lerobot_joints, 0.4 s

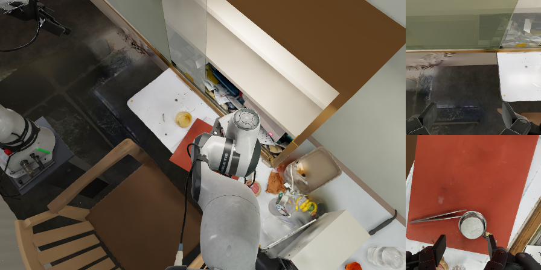R joints 39 32 -4 -106 3 137 -84, 522 -100 82, 0 0 -100, 89 46 0, 62. L joints 7 -62 4 -162 -2 127 11, 350 527 390, 46 -1 -89, -3 -100 0, 89. Camera 246 -229 1116, 23 24 -94, 73 -68 0
{"right_j1.pos": 39.1, "right_j2.pos": 31.8, "right_j3.pos": -3.7, "right_j4.pos": -106.0, "right_j5.pos": 2.6, "right_j6.pos": 137.4, "right_j7.pos": -83.9, "right_grip.pos": 69, "left_j1.pos": 7.1, "left_j2.pos": -62.5, "left_j3.pos": 4.3, "left_j4.pos": -162.1, "left_j5.pos": -1.6, "left_j6.pos": 126.6, "left_j7.pos": 11.4, "left_grip.pos": 100}

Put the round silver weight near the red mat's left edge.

{"right_j1.pos": 39.1, "right_j2.pos": 33.9, "right_j3.pos": -3.5, "right_j4.pos": -105.0, "right_j5.pos": 2.6, "right_j6.pos": 138.5, "right_j7.pos": -83.7, "right_grip.pos": 70, "left_j1.pos": 7.1, "left_j2.pos": -62.5, "left_j3.pos": 4.3, "left_j4.pos": -162.1, "left_j5.pos": -1.6, "left_j6.pos": 126.6, "left_j7.pos": 11.4, "left_grip.pos": 100}
